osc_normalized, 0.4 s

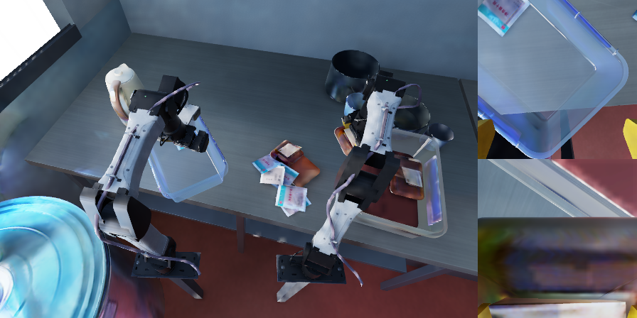R 371 -374 207, 14 -6 -99, -95 -28 -12, 66. L 307 167 253, 30 -9 -95, -30 -95 0, 94. Camera -179 -20 890, 56 3 -83, 3 -100 -1

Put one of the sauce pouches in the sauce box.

[0.028, -0.362, -0.002, 0.010, -0.095, -0.393, -0.28, 0.101, -0.303, -0.142, -0.015, 0.101, -0.218, -1.00]
